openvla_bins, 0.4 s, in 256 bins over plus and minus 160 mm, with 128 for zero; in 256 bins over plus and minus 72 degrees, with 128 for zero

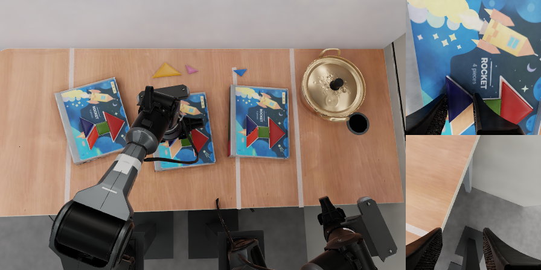R 306 211 747, 27 5 96, 36 92 -15, 42. L -77 -2 825, 1 21 98, 99 -17 2, 28. Camera 853, 7 -19 -98

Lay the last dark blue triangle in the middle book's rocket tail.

128 128 128 128 128 128 111 128 128 127 128 128 128 109
